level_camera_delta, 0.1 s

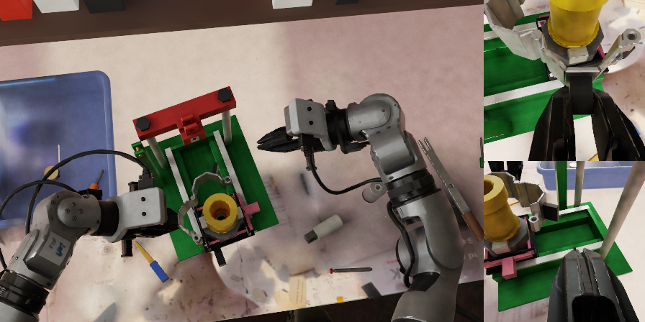R 35 778 249, -90 43 -8, -8 0 100, 2. L -105 810 135, 73 68 7, 11 -2 -99, 14. Camera 899, 0 96 27, 100 0 0

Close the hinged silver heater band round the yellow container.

R500500500500500500499 L513495505502503505486
